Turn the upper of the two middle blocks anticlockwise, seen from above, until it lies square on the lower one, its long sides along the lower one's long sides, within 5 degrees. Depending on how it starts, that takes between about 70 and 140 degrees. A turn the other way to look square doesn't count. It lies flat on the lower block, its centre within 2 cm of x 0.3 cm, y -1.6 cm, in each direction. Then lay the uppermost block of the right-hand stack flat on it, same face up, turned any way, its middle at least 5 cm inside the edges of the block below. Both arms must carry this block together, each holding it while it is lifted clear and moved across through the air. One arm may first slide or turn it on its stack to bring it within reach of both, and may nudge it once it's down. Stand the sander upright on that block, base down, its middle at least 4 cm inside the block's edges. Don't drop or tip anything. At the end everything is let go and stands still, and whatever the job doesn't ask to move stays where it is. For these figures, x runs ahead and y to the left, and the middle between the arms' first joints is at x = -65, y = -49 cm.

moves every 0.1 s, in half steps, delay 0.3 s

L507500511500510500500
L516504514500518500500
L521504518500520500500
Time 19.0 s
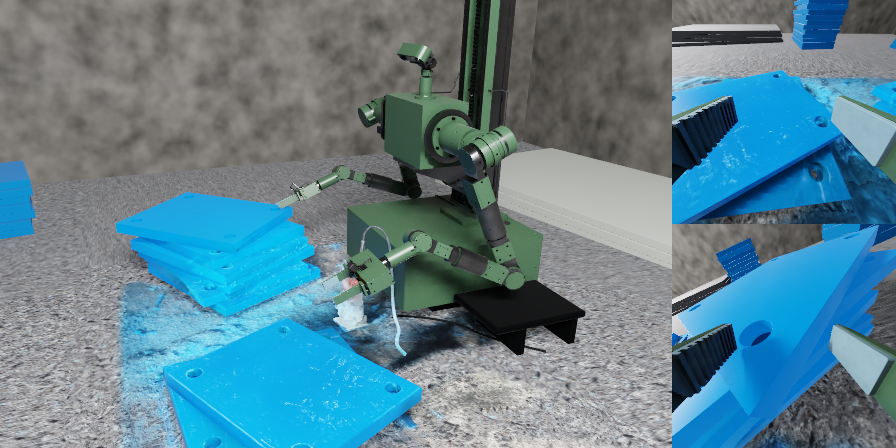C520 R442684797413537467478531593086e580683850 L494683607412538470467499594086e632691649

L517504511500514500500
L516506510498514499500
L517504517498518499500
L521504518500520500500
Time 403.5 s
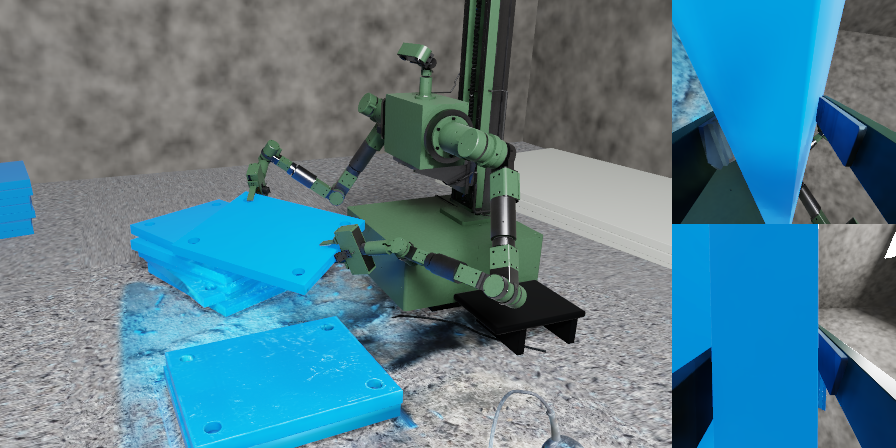C520 R421674769492537408488408464048e499685834 L490689693426531560462407502058e601670588

R505494515499504497490 L494496504503502499490e494502504
R503494514 L496496505
R504496512499504497490 L494496504
R503494514501506498490 L494496504500502500490
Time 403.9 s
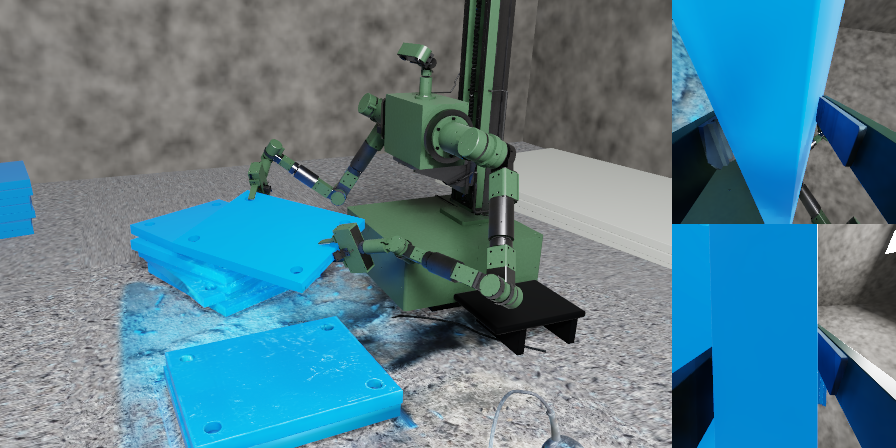C520 R421674771490537408487408464048e501686835 L490688694427532561462408503058e599669588

R505494515 L494496504
R506494513498504499490 L494496504
R504494512 L494496504
R503496514499504497490 L494496504501502498490
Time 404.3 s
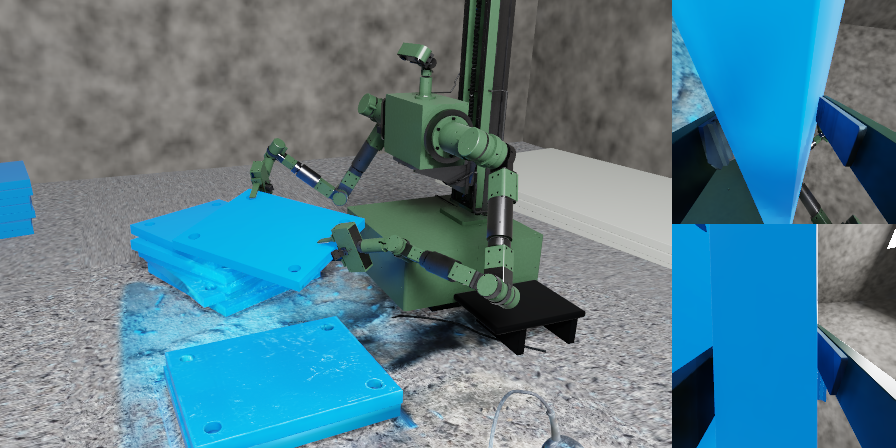C520 R422673774488538408486408464048e503687836 L489688694428532562462407504058e598669587

R503494514 L494496504
R506494513500504500490 L494496504
R500500500500500500460 L500500500
R500500500500500500460 L500500500500500500490
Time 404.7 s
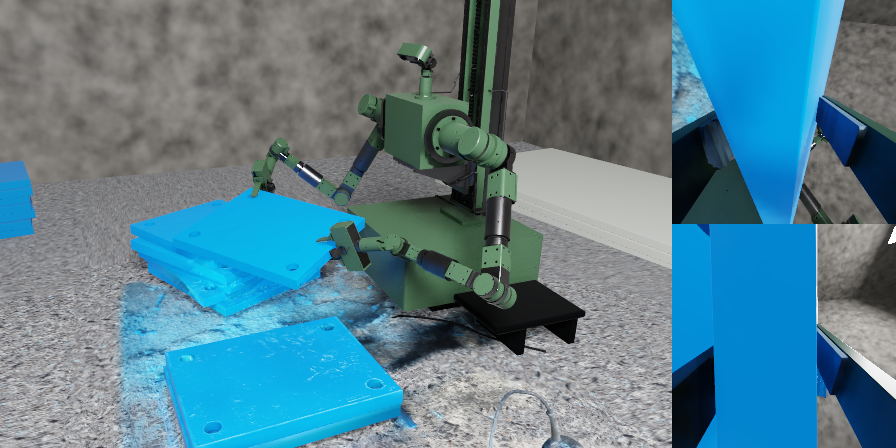C520 R422675776486538409485408464050e504687837 L488687696430532563462408505057e595668587

R495496496499502502460 L505502493
R495498483 L512506485
R491498478 L517506483
R492496486 L517508483
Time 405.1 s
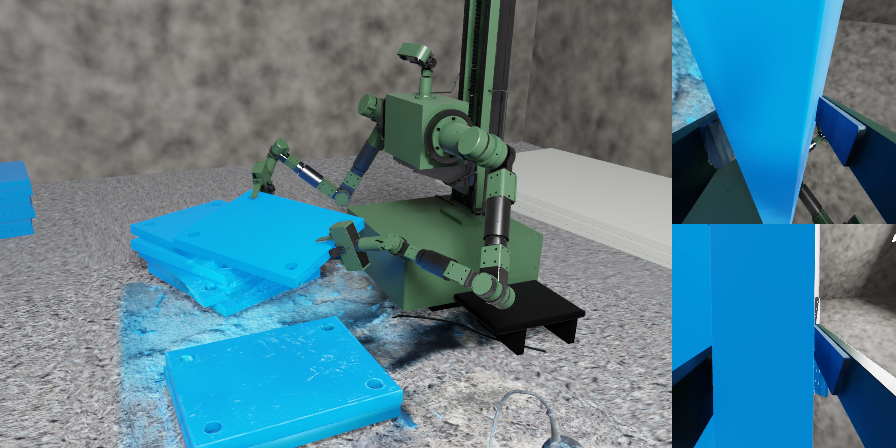C520 R423675777486539409484408464050e505687837 L487687695429532563463407506057e595668587

R490496486 L523480477506500502460
R488498481 L516488485504498499460
R490496486 L501506496500498500460
R492496486 L512494490504498499460
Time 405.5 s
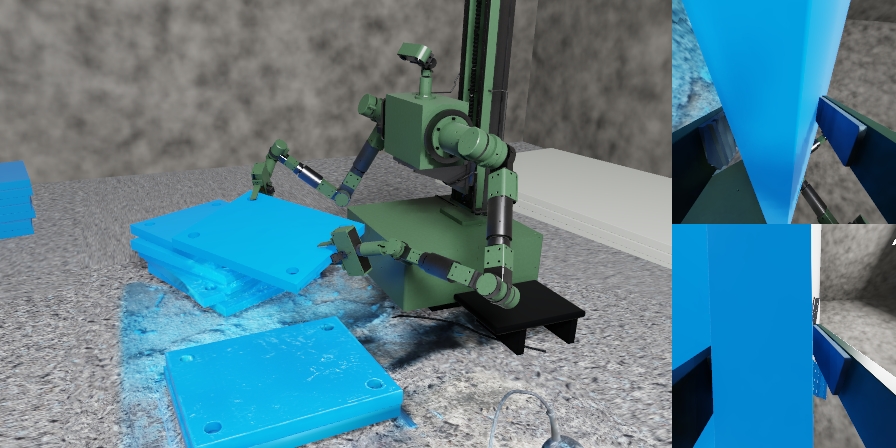C520 R423675774486539409485408463051e504687836 L490689693429533563463407507055e598668586

R493496491 L516498487503500499460
R495494496 L510506491501500498460
R497494497 L503506499500500500460
R496496501 L499504504502500501460
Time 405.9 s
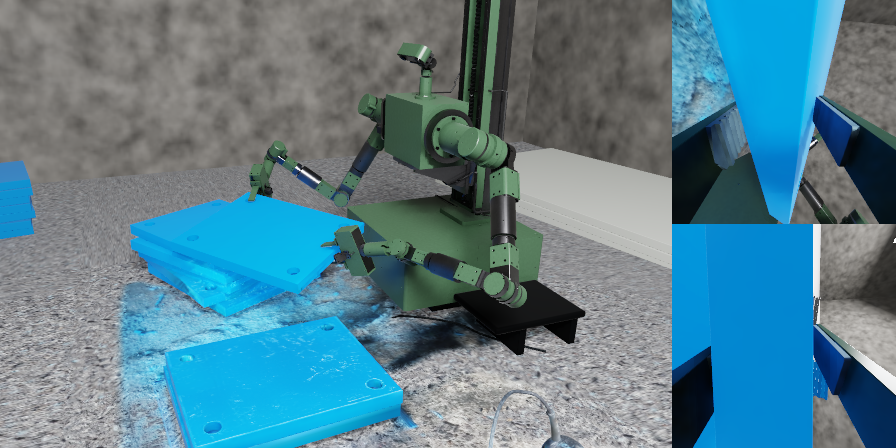C520 R421676771486539409485408463051e504687834 L492689690429532563463407506052e602667585

R496494501
R496494501
R496496501
R496494501
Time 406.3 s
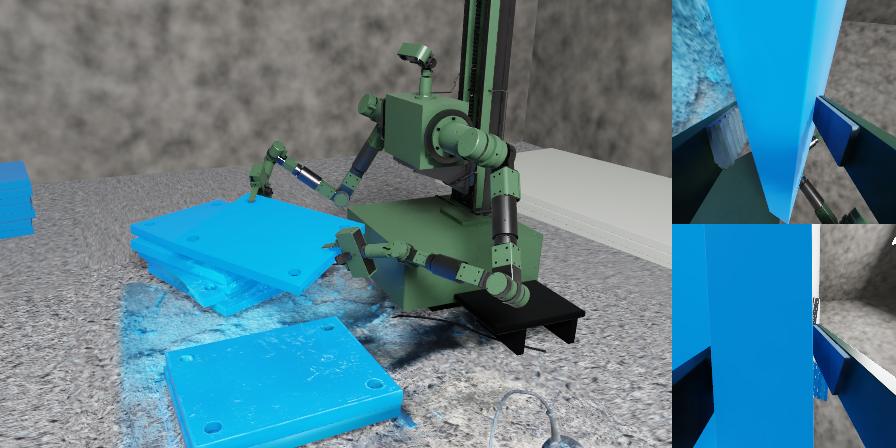C520 R422676770487539409486408463051e504687834 L492690690429532563463407506052e603666584

R496494501
R496496501
R496496501 L500504500501502498490
R494496500 L501504503
R494496500500500500490 L501504504502504501490
R494496500 L501506504
R493496502 L501508504502504501490
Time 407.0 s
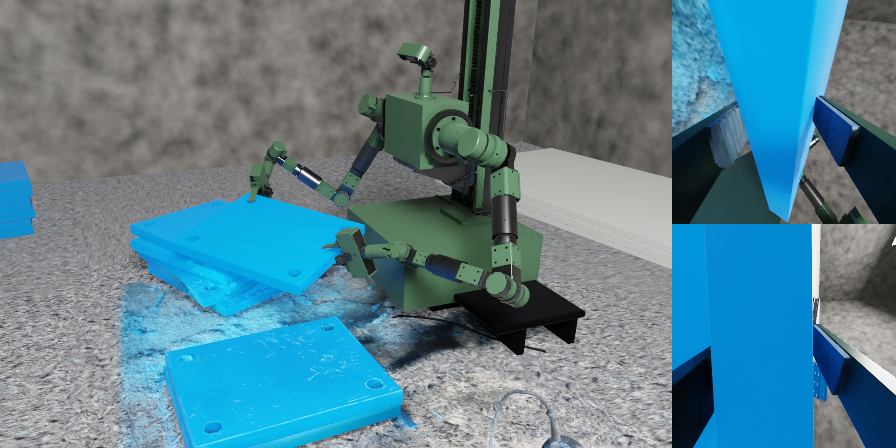C520 R421676770487539409486408463051e503687834 L492691690430532564463407506052e602666584

R493498502500502500490 L501508504502504501490
R494500500 L501508504502504501490
R493498502499500497490 L501506504501504503490
R495498502499500497490 L500508506
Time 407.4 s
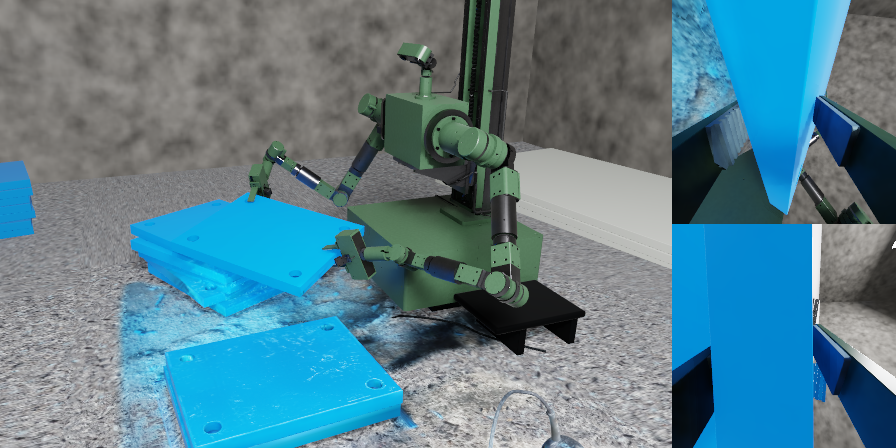C520 R421676770487539409488408463051e503687834 L493692691432531566463407505052e602666584

R494498500 L500508506499504502490
R494498500500502500490 L501508504
R495498502 L501506504502504501490
R495500502500500500490 L500506506
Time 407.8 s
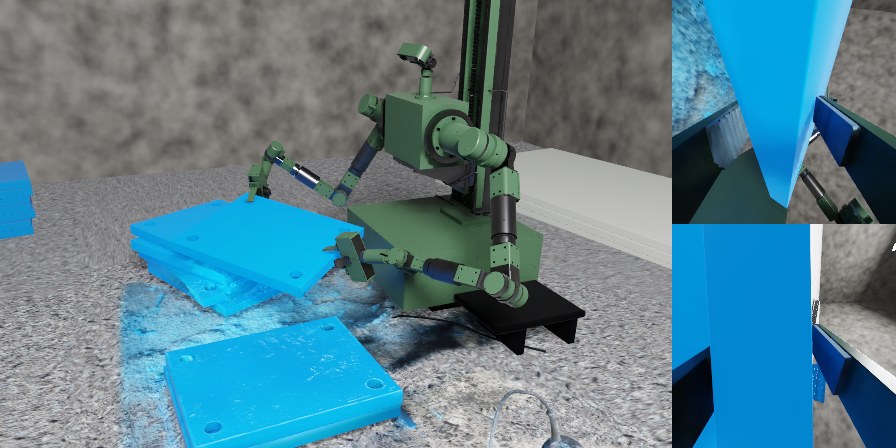C520 R420677771487539409490408462051e502686834 L493694693433530568465407506053e601666584

R494500500 L500506506502502501490
R494498500 L500506506501502503490
R496498501 L501508504499504502490
R496498501501502498490 L501504503
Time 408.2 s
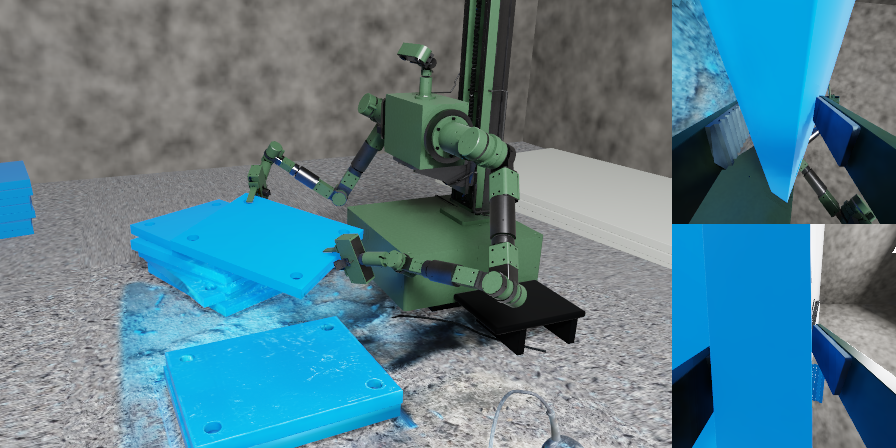C520 R419677771487539409492408462052e502686835 L493695694435529570465406506053e600666584

R496498501 L499502502
R496498501 L499506504501502503490
L499504504
R496500501499500497490 L501504504
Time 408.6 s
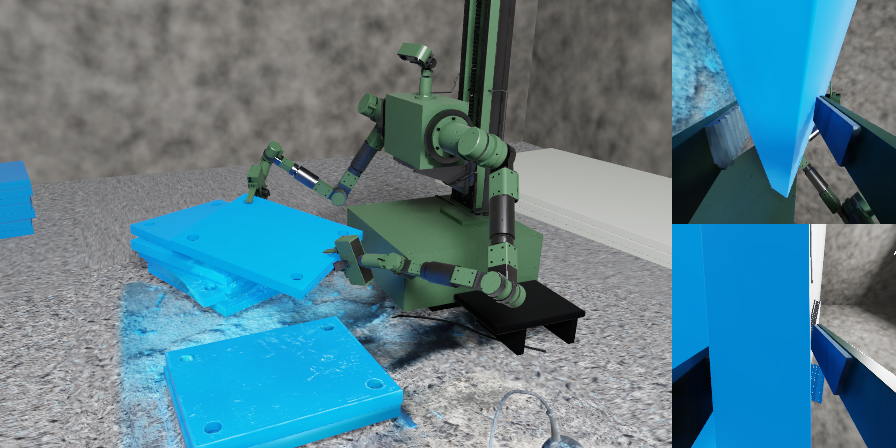C520 R418677771487540409492408461052e501686835 L493696694436528571466406506053e599666584

R496500501 L501506504500502500490
R496498501 L499504504
R496498501501502498490 L499504504
R496498501 L501504504499502502490
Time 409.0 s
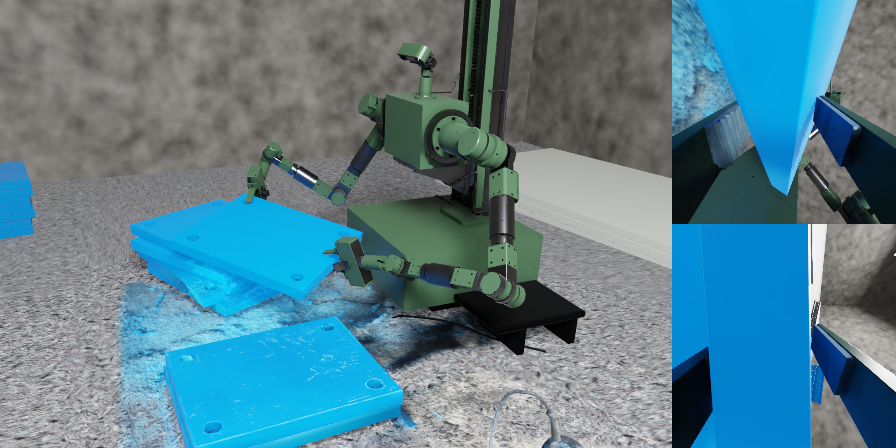C520 R418678771488540409493408461053e501686835 L493697695436527572467406506053e599667585

R498498499501500498490 L499504504
R498498499 L499504502
hold
L499502502502502501490
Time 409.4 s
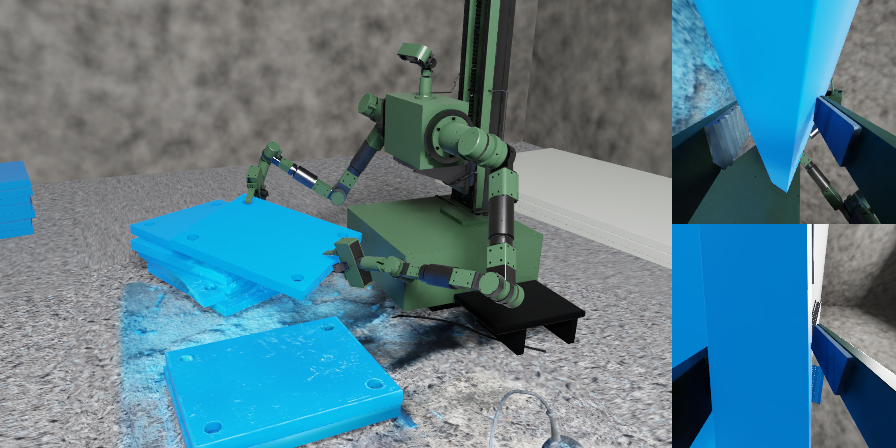C520 R417678771488541409495409460053e500686835 L493698696437527573467406506053e598667585

hold
hold
hold
hold
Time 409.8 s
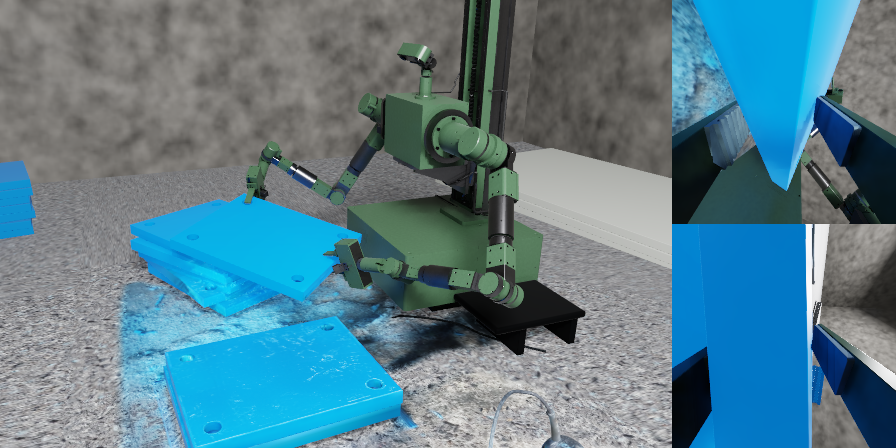C520 R417678771488541409495409460053e500685835 L493699696438527573467406506053e598667585

R498500499
hold
R497500501 L499500502
L499502502
R497502501499500502490 L499506504499502502490
L498506506
R498502499 L500506506
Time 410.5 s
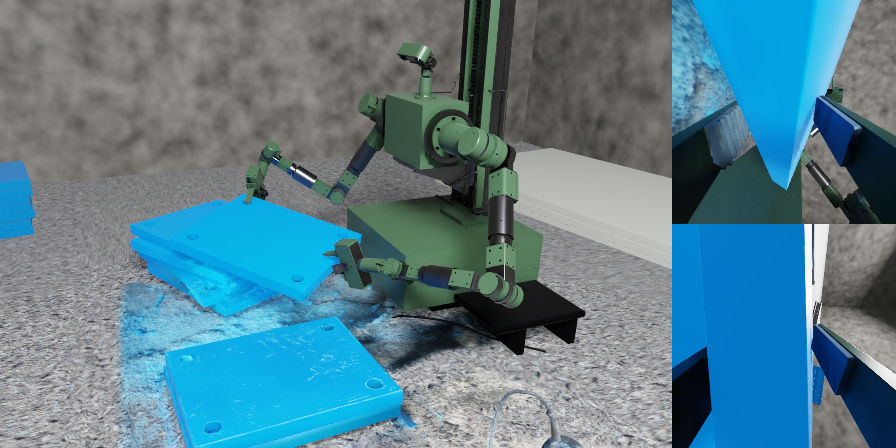C520 R417678771488541409495409460054e499685835 L493699697438526574467406506053e598667585

R496502501502500501490 L501504504499502502490
L499506504
R497502501 L498506506501502503490
R498502499500498500490 L500506506
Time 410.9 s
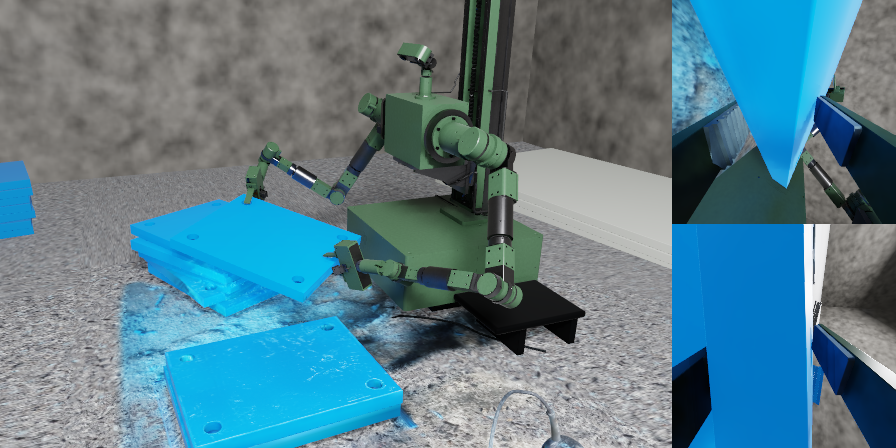C520 R416679772488541410496409459054e499685836 L493701697438526574468406507054e597668586

R498502499 L500506506499502502490
R497502501501498503490 L498506506
R497502501 L499506504500504500490
hold
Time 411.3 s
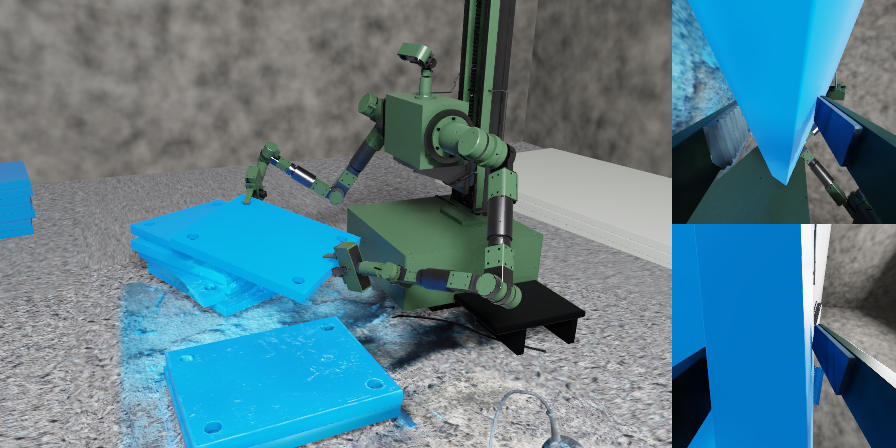C520 R416679772488541410497409459055e499685836 L493702698439525575469405507054e597668587

R498502499 L499502502
L499506504499500502490
L499504504
R500502500 L499504504501502503490
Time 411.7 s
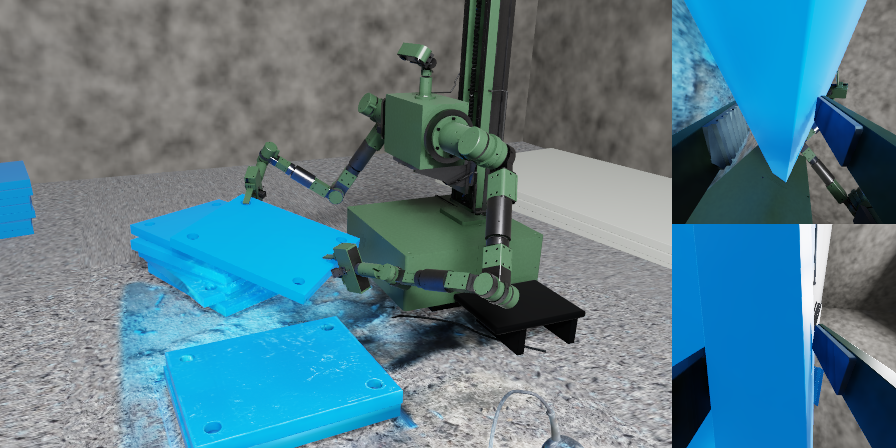C520 R415679772488541410497409459055e498685836 L493703699440525576469405507055e595668587

R498502499501498503490 L499506504
L499504504
R497502501 L499502504
L499504504499502502490
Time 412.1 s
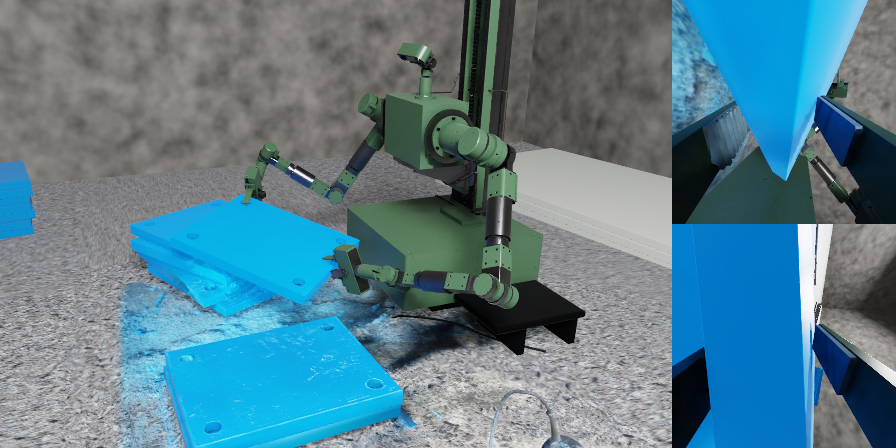C520 R415679772488541410498409458056e498684836 L492705700441524577470405507055e596669588

L499504504
L499504504
R500500500500500500490 L500500500500500500490
R500500500 L500500500500500500490
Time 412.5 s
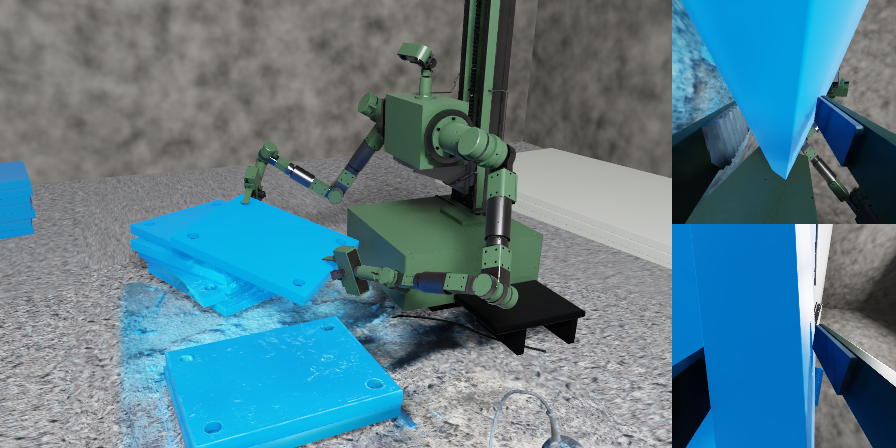C520 R415679772489541410498409459056e498684836 L492705700441524577470405507055e595669588

L496484499
L503482492
L504480489
L502478488
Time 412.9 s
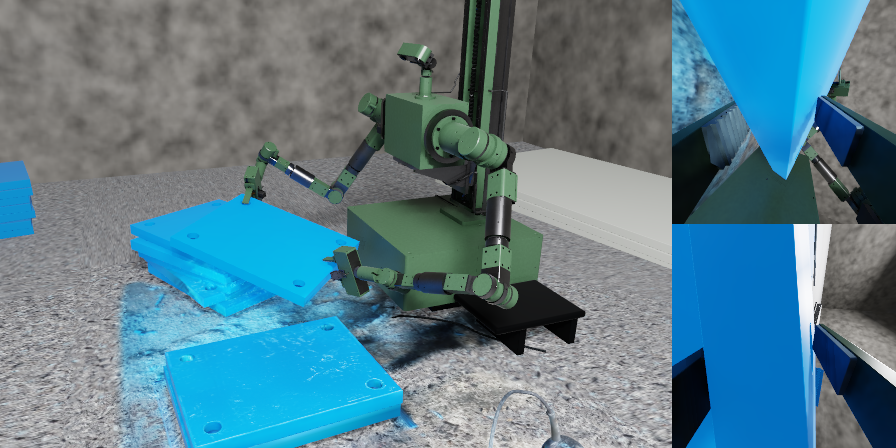C520 R415679772488541410497409459056e498684836 L492705700441524577470405507055e595669587

L502478488
R500500500500496506490 L502478488
R500498500502496507490 L502478488
R500498500502496507490 L502478488
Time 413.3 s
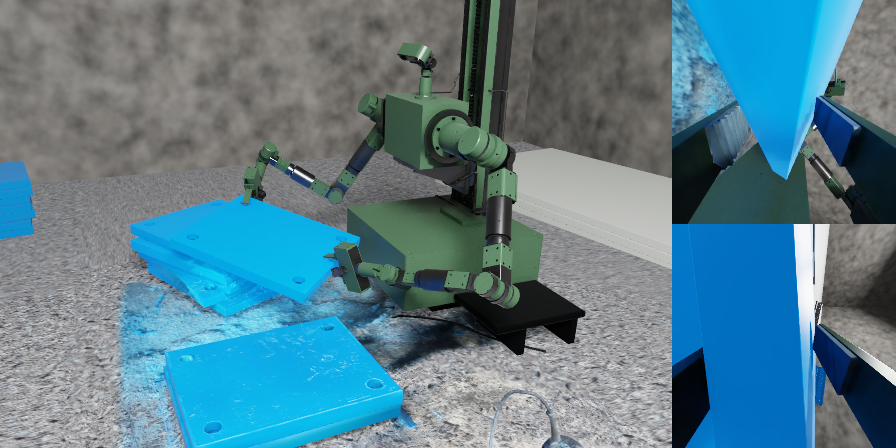C520 R415679772489541410493409459056e498684836 L493701698441524577469405506052e595666585

R498498499500498506490 L503480486
R506492500500498506490 L501480485
R515486499500498506490 L501480485
R518470502500496513490 L501480485
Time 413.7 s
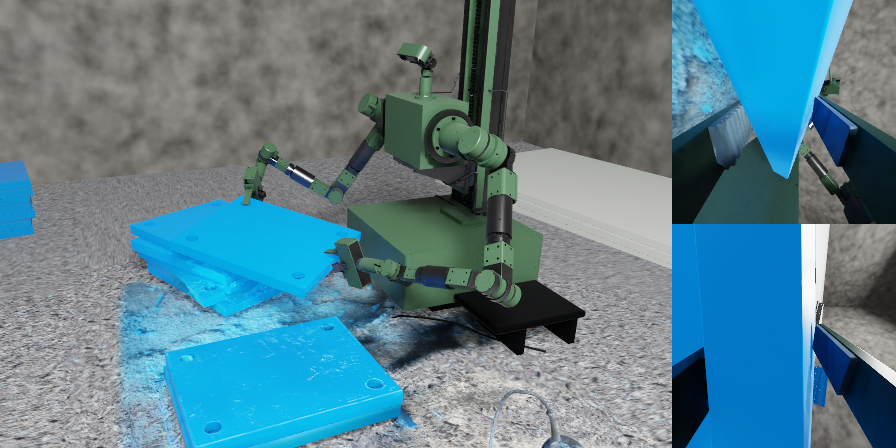C520 R416680771490542410492409459055e498685836 L494696696441523578469405506050e595663582

R513482500501496509490 L500486494
R502496501501498504460 L499496497
R504484508500498506460
R503492503500498506460
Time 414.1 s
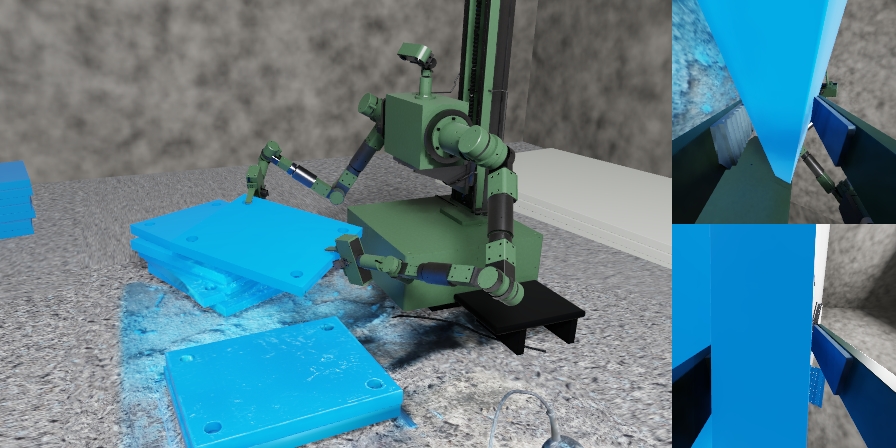C520 R417679771489542410494409459053e499685836 L494693693441524577469405506048e596660579

R499496502
hold
hold
hold
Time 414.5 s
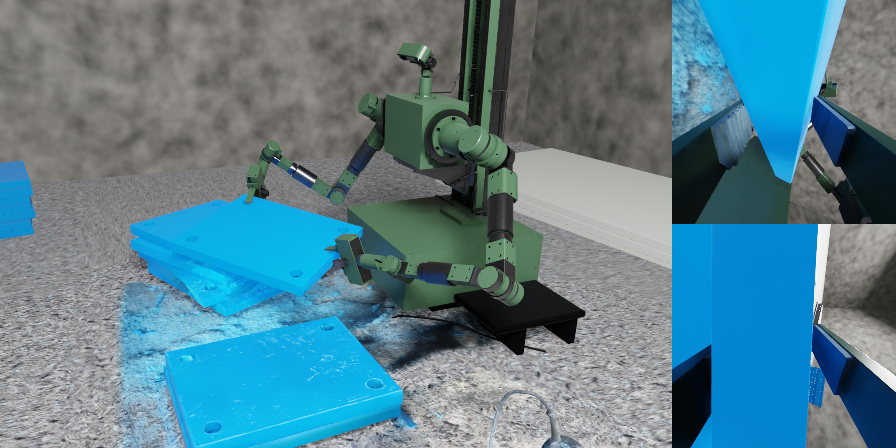C520 R418678771489542410495409458052e499685836 L494693693441524577469405506049e596660579

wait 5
L502500501
L502502501
R499498502 L500504500
L499504502
R499500502 L499506502
L501508503
R497500501 L501510503
L499510502
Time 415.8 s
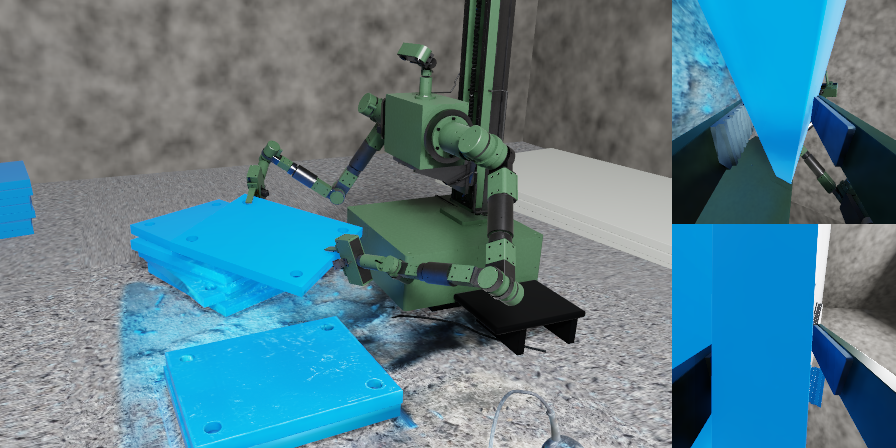C520 R418678771489542410495409458052e499685836 L494693694441524577470405507049e596661579

R497500501 L499510502
R499502502 L499512502
R499502502 L499512502
L499510502
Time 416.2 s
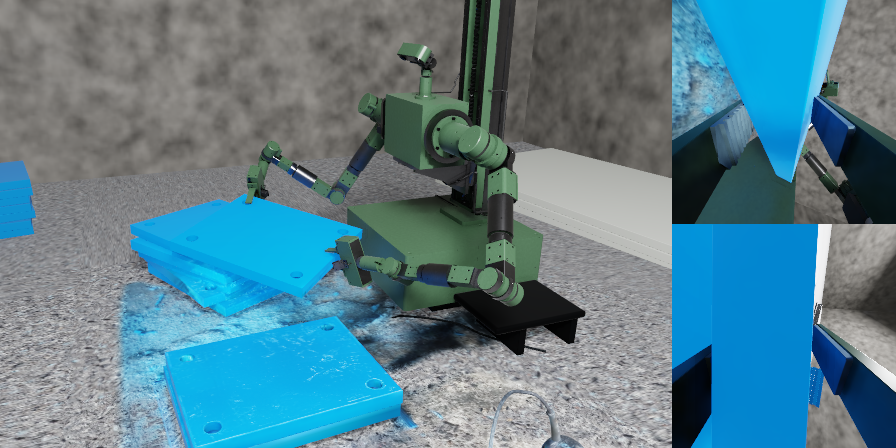C520 R418678771489542410497409458052e499685837 L494695694441524577471405507049e596662580

R497500501 L499510502
R497502501 L499512502
L499512502
R497502501 L499512502
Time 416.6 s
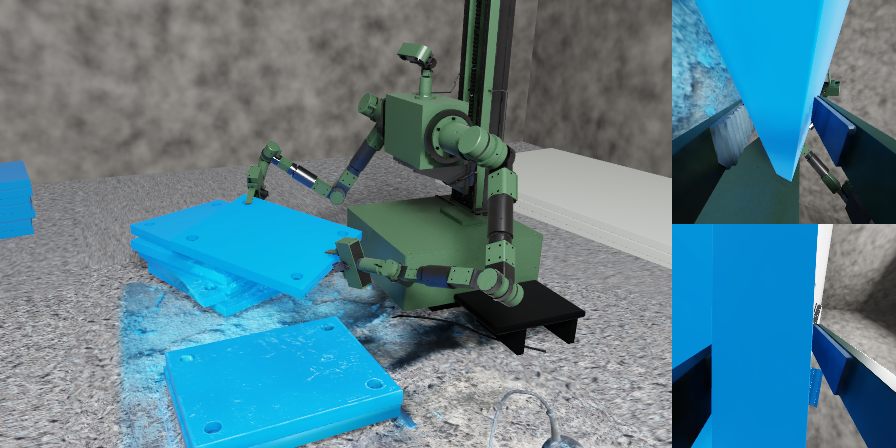C520 R418678771489541410499409458052e499685837 L494696695441524577471404507049e596663581

L500508500
L500508500
R499500502 L499510502
L499508502
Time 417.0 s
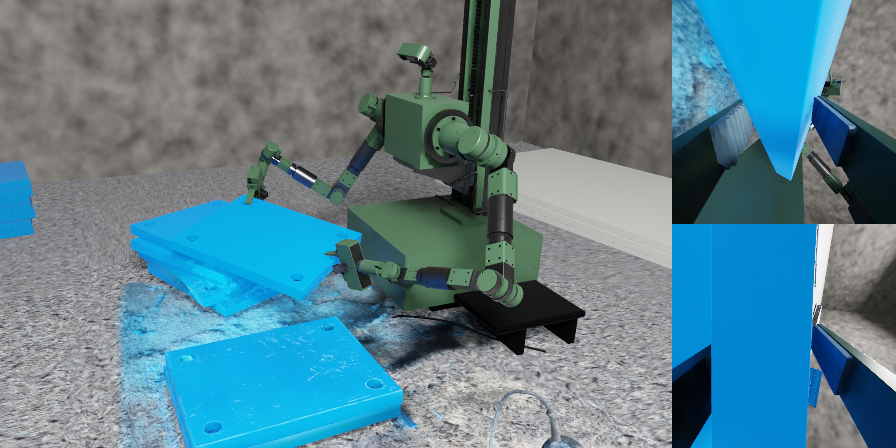C520 R417679771489541410499409458053e499685837 L494698695441524577472404508050e596664582

R497502501 L500508500
L497510501
L497508501
R499502502 L500508500
